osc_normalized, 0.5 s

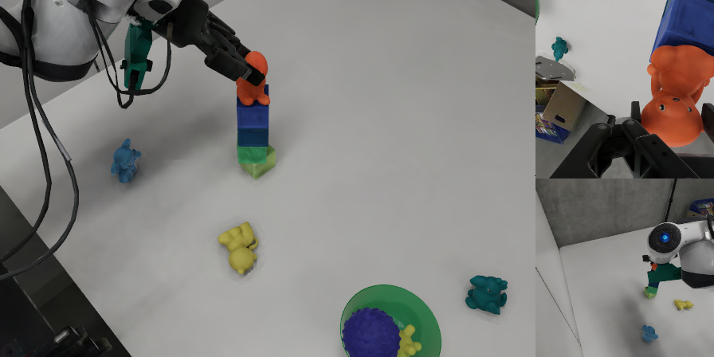R 659 165 277, 49 -53 -69, 53 81 -25, 58. Camera 283 -246 831, 38 38 -84, 71 -70 0

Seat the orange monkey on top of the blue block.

[0.000, 0.000, -0.010, 0.010, -0.016, -0.019, 0.60]
